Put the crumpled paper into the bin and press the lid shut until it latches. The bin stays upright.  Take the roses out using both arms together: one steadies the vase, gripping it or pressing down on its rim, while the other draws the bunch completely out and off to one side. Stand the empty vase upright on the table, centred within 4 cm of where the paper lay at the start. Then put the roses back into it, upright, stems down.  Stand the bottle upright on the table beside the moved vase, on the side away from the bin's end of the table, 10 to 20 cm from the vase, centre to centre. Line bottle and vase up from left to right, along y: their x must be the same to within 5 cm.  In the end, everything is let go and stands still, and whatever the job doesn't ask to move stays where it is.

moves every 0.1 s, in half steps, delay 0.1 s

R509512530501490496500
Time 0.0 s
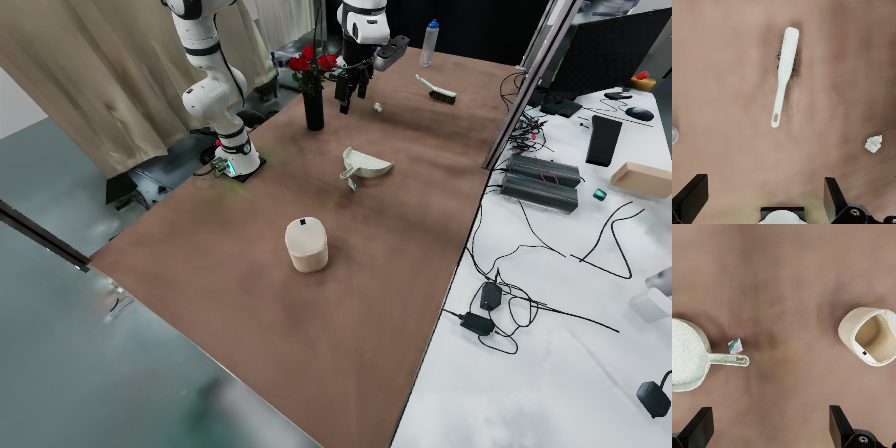C552 R508592420493600502447498415088e413537478 L637586648488599507445499416089e547536706

R519524559504478495500
R531540600506464489500
R534548629507454485500
R533552645506450483500
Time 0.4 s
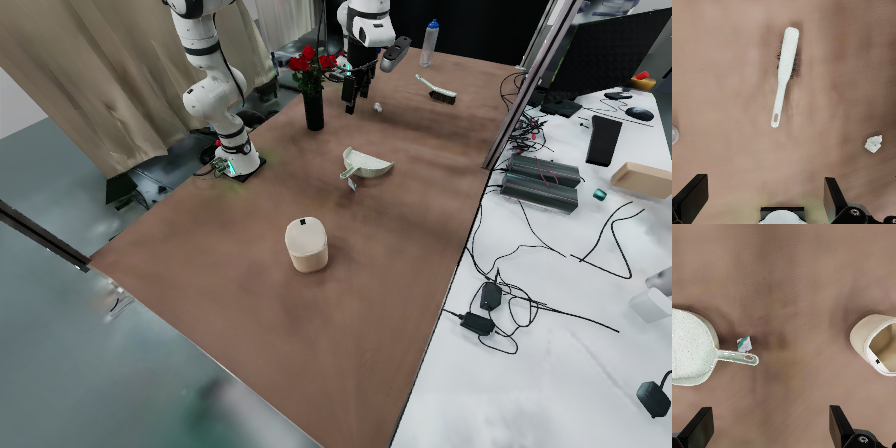C552 R514597430495600504459502409088e411536481 L637586648488599507445499416089e547536706

R527552650506448483500
R524554648506446481500
R522554646508446482500
R523556642508446482500
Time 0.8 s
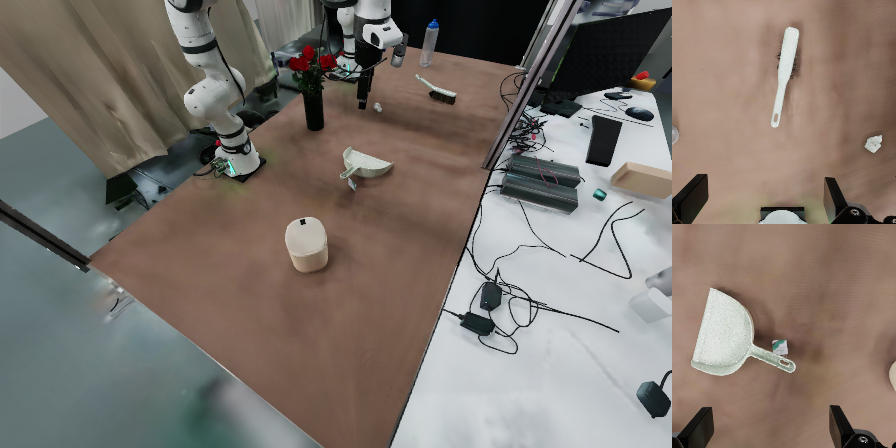C552 R520605453501600507485507401088e408534486 L637586648488599507445499416089e547536706

R526556641508446482500
R528556640506446481500
R528554640506446481500
R530552640508448482500
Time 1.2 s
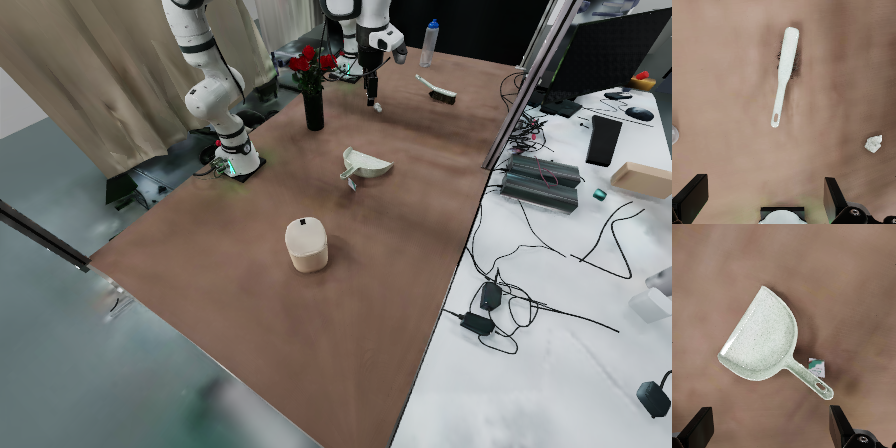C552 R526614475505599512513512402088e406534490 L637586648488599507445499416089e547536706

R530552640508448482500
R533552639508448482500
R537554638508446482500
R542556637508446482500
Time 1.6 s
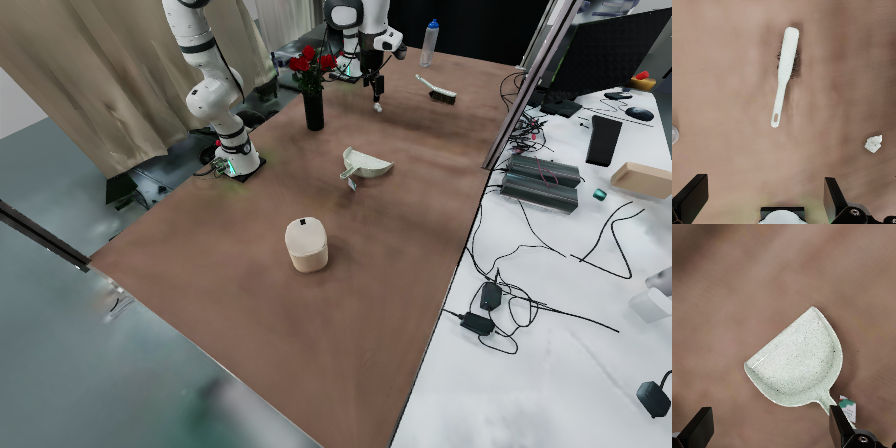C552 R531622497509598518540513409088e408534492 L637586648488599507445499416089e547536706

R546558639510446482500
R548558637510446482500
R550558638510446482500
R552558639510446482500
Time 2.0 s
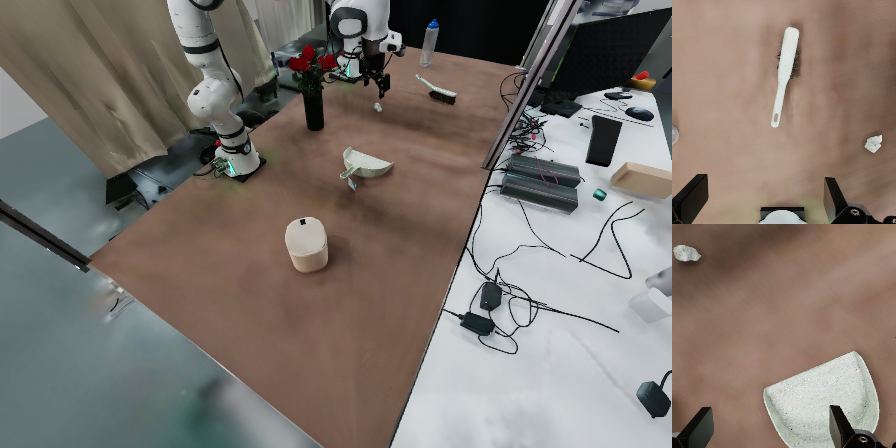C552 R536631518510596524564512424088e414536494 L637586648488599507445499416089e547536706

R553554641510446482500
R557552642512446483500
R561552644512446483500
R563556644512446483500
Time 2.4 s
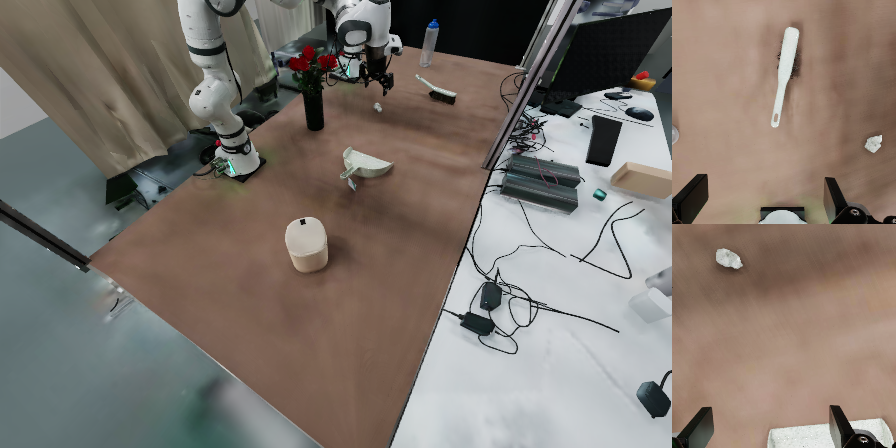C552 R541640539510595531582509444088e424540495 L637586648488599507445499416089e547536706

R563560642512446483500
R564564640512446483500
R565568639510446482500
R565572637510446482484
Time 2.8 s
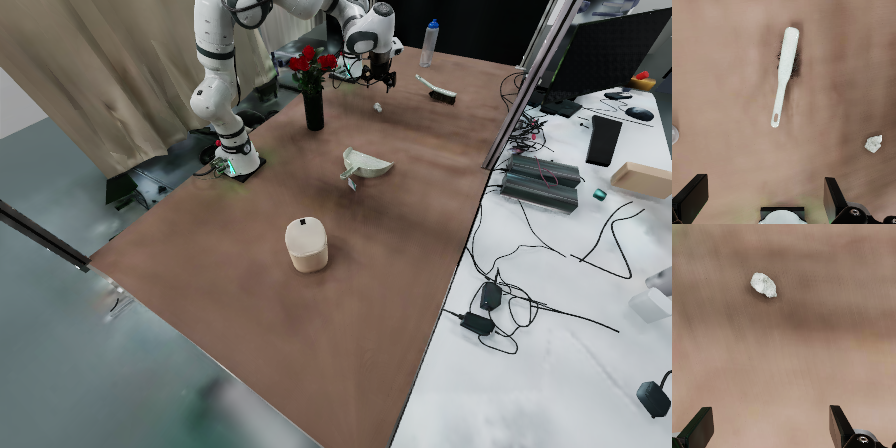C552 R546650560507592538595506469088e436548497 L637586648488599507445499416089e547536706

R563576636510444482484
R564582634510444482486
R563586632511446480500
R561592629512446481500
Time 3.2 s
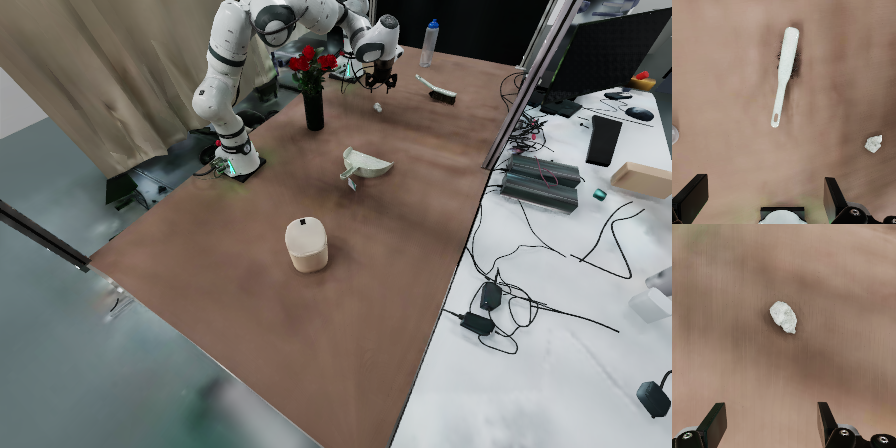C552 R551662579502591542600500496072e449561501 L637586648488599507445499416089e547536706

R560598627512446481500
R555588608512454483500
R550580592509460486500
R542550558507474490500
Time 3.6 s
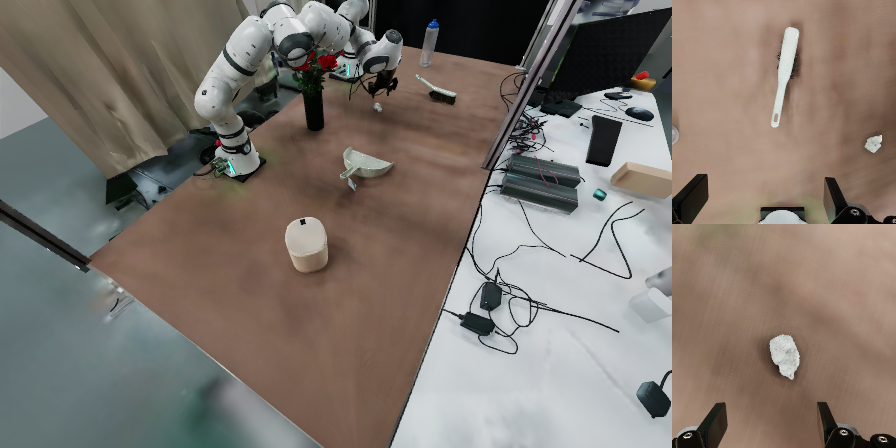C552 R555676595498588547598492520072e459576506 L637586648488599507445499416089e547536706

R534522532504484493500
R525502514503490497500
R518490504501494498500
R511490504
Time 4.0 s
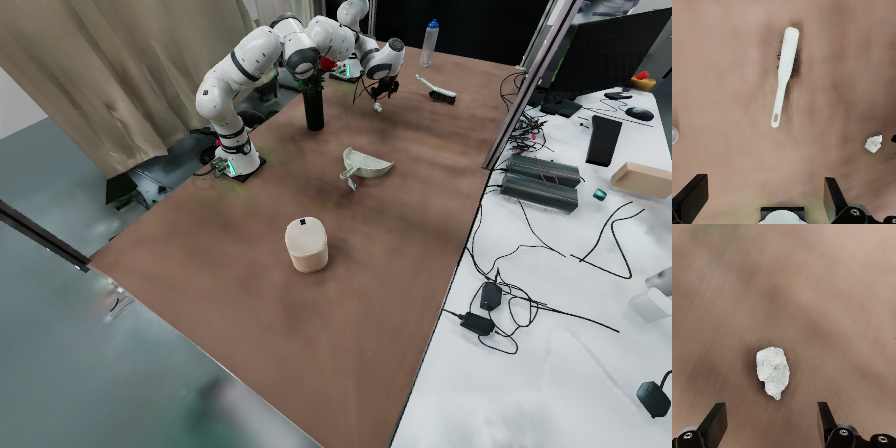C552 R558680599497588548596489525072e463584509 L637586648488599507445499416089e547536706

R507492504
R505496504
R505498504
R505498504
R505498504
R505498504
R505498504
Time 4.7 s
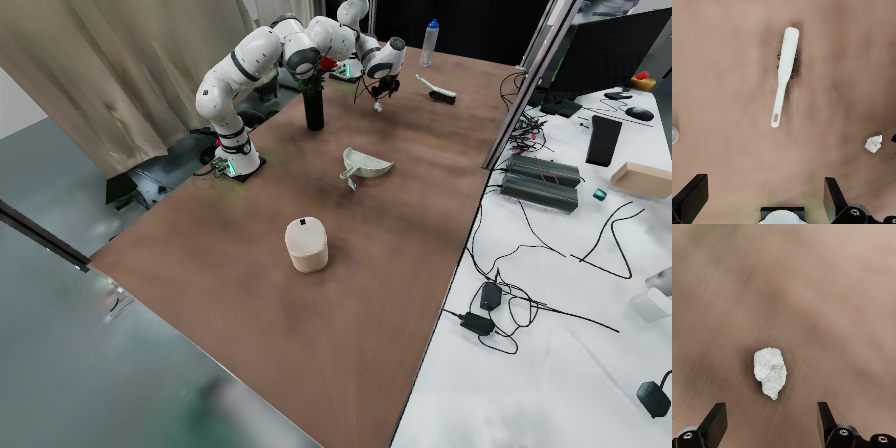C552 R559679599497588548596489525072e463584509 L637586648488599507445499416089e547536706

R505498504
R504498501
hold
hold
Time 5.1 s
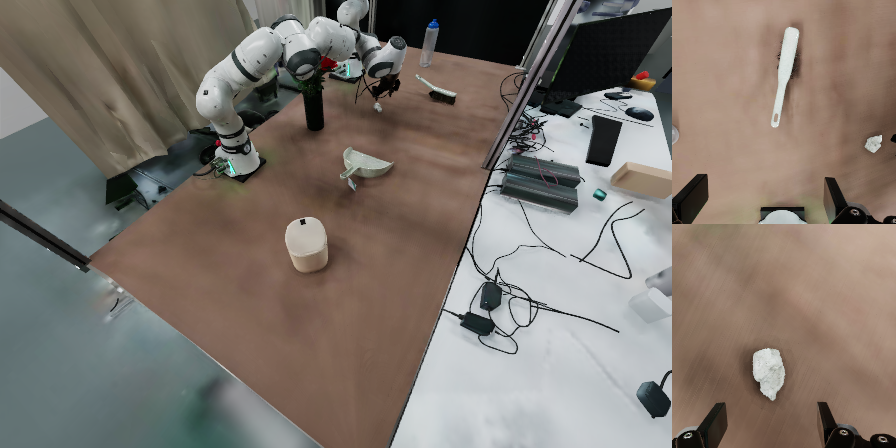C552 R559679599497588548596489526072e463585510 L637586648488599507445499416089e547536706

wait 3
R492520512499504502500
R486542525501508504500
R483564539500512506500
R486574544500516506500
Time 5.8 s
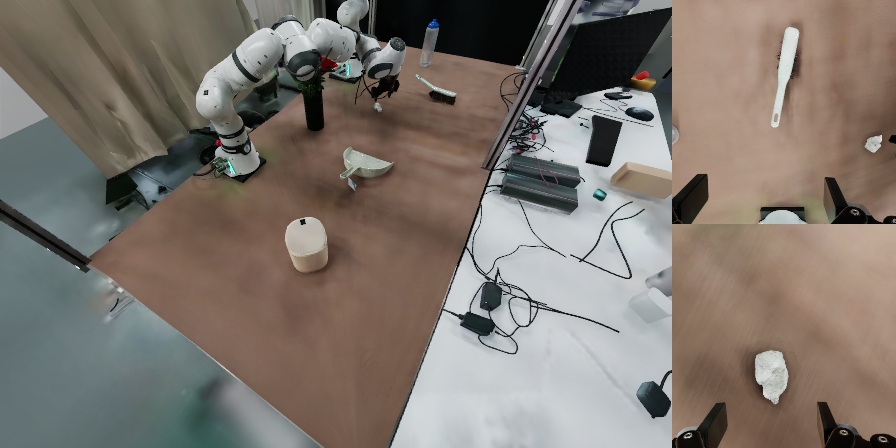C552 R557683602495588548596491527072e463587511 L637586648488599507445499416089e547536706

R497562537499516504500
R505554529498514499500
R513544523499512497500
R515538518499512497500
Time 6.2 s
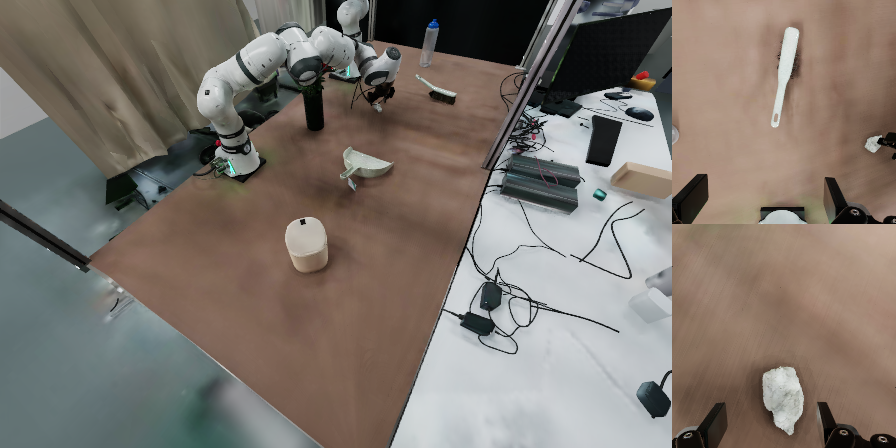C552 R554692607494587549597494524072e464593514 L637586648488599507445499416089e547536706

R517532514499510497500
R517530512497510497500
R516526509497508497500
R516522509497508497500
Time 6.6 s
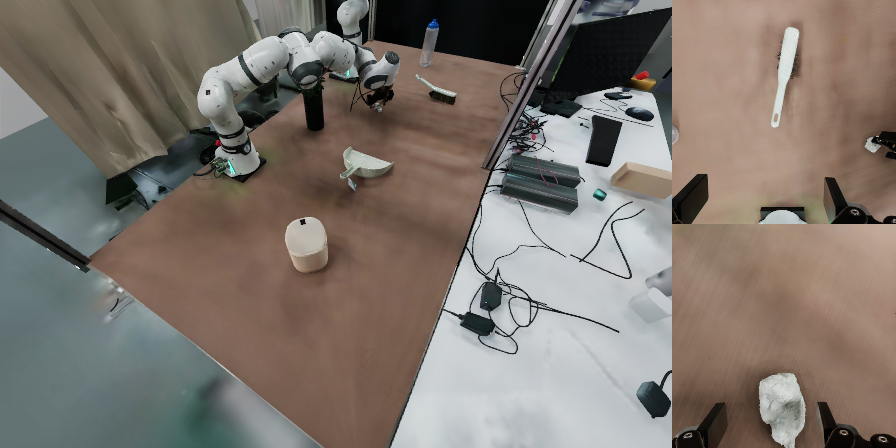C552 R554696610494587549597494523072e465596516 L637586648488599507445499416089e547536706

R516520509497508497500
R514520509497508497500
R514520509497508497500
R513516506497508497500
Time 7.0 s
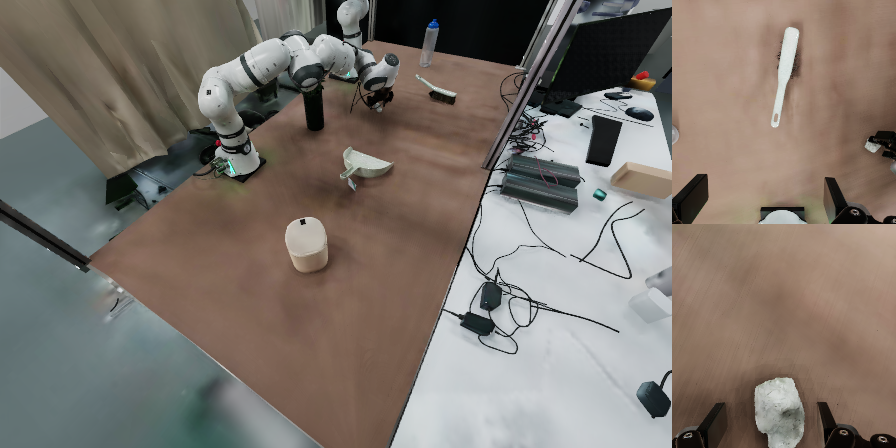C552 R554699611494587549597494523072e465599517 L637586648488599507445499416089e547536706

R514512502499508497500
R513506500499508497500
R513504498497508497500
R511502497497508497500
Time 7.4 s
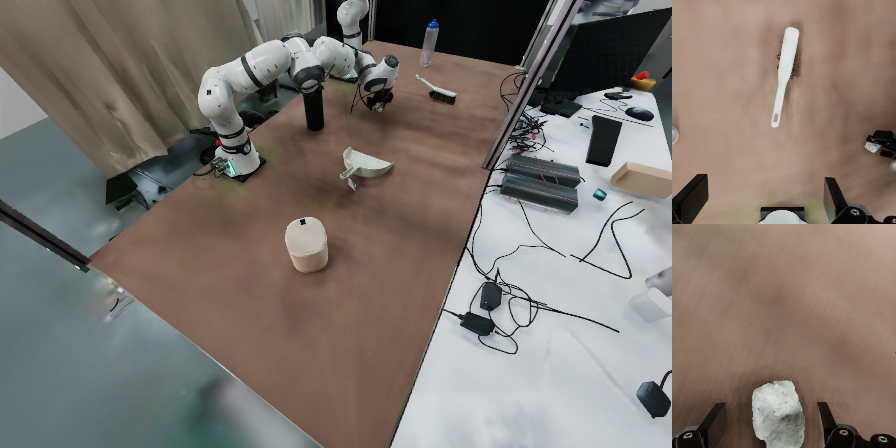C552 R555700612494587549597494523072e465600518 L637586648488599507445499416089e547536706

R511502497497508497500
R511502499497508497500
R511502499497508497500
R511502497497508497500
R511504497497508497500
R511504497497508497500
R511504497497508497500
R511504497497508497500
R511504497497508497500
R509502499499506497500
R504500499
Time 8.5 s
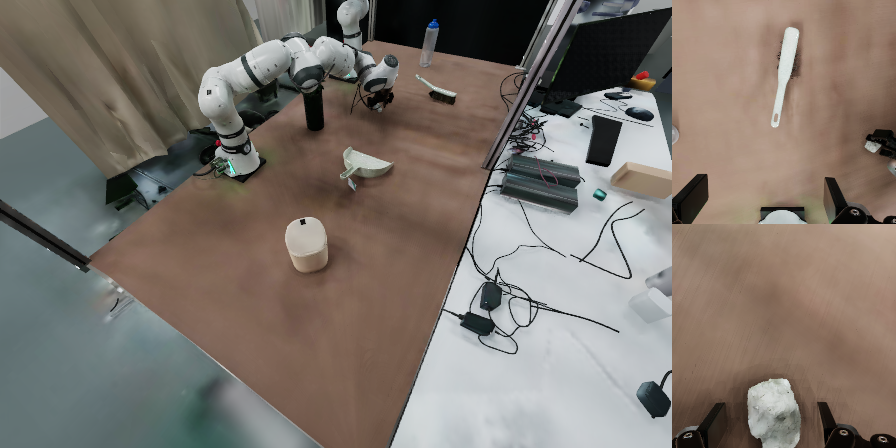C552 R556700612496588548598493520072e465600519 L637586648488599507445499416089e547536706

hold
hold
R501500498500502500460
R501500498500502500460
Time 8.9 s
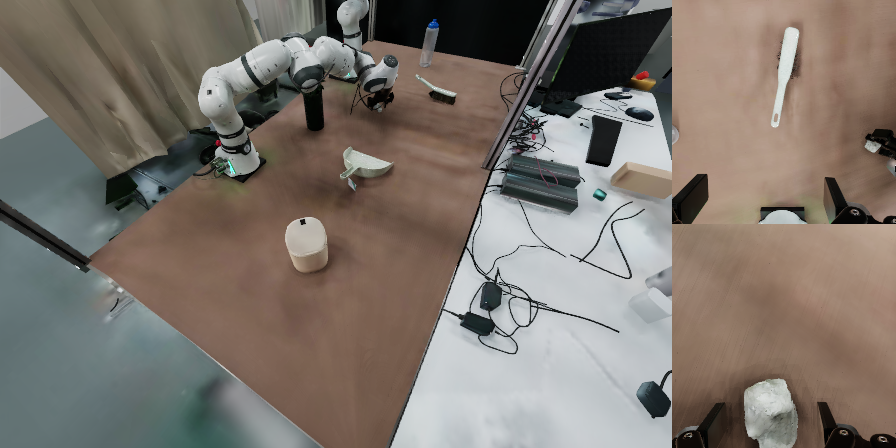C552 R556700612497588548598493520069e465601519 L637586648488599507445499416089e547536706

R499500497500502500460
R498500499500500500460
R496500499500500500460
R496500499500500500460
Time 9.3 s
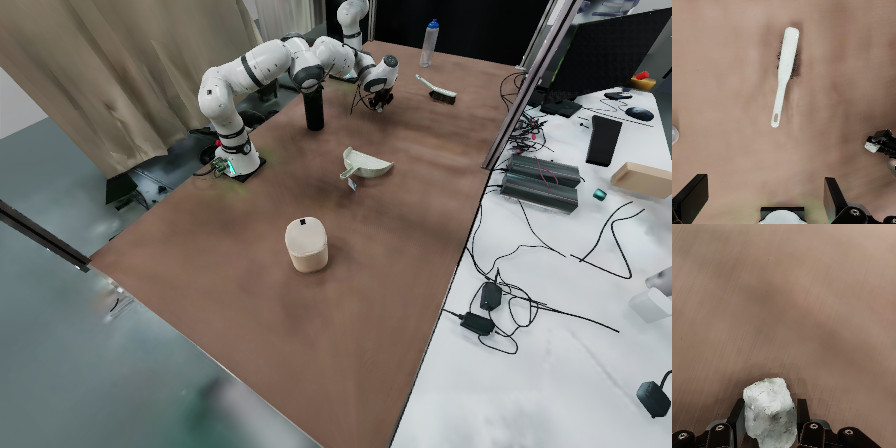C552 R556700612497588548598493519032e465601519 L637586648488599507445499416089e547536706

R496500499500500500468
R496500499500500500470
R496500499500500500470
R496500499500500500470
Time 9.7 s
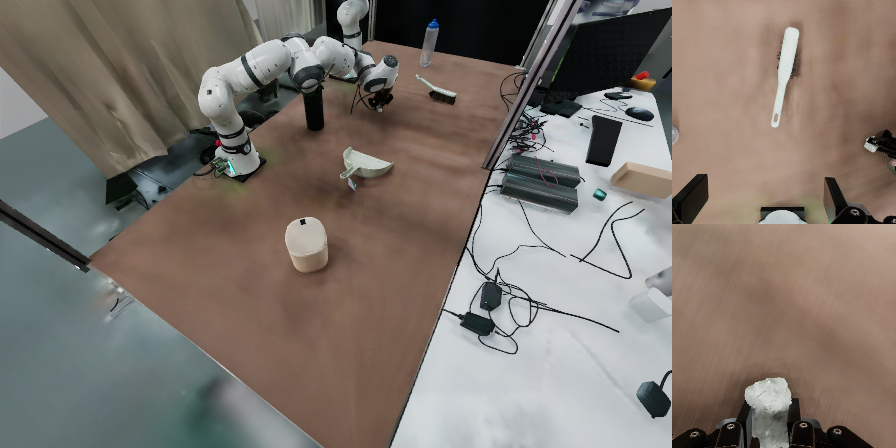C552 R557700612497587548598492519030e465601519 L637586648488599507445499416089e547536706

R496500499
R494500498
R495500496
R495500496
R495500496
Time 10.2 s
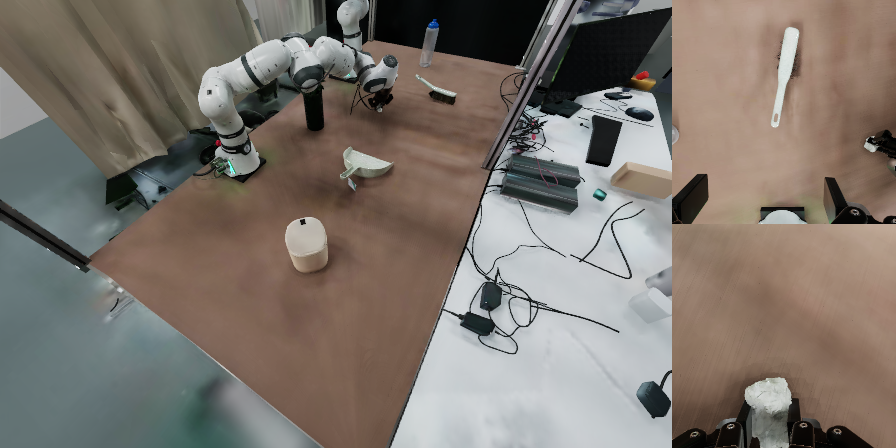C552 R557700612498587548598492519030e465600519 L637586648488599507445499416089e547536706

R495498496
R495498496
R495498496
R495498496
R495498496
R495498496
R495498496
R495498496
R497498497
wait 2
